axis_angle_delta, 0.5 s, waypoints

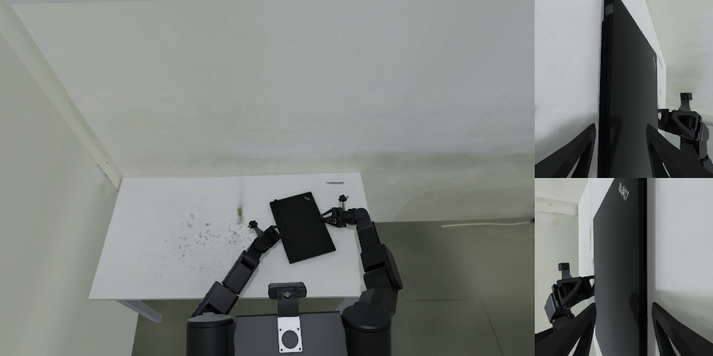R 532 -216 33, 17 90 -40, 10 -43 -90, 53. L 482 -7 31, 68 -60 -43, 13 -47 87, 50. Camera -99 44 1322, 56 -1 -83, -3 -100 -1

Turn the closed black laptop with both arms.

right position: -0.1 0.6 0.0; rotation: 1.00 -0.03 0.08 0.3; gripper: 5.4
left position: 0.2 -0.9 0.0; rotation: -0.16 -0.96 -0.23 0.4; gripper: 5.0
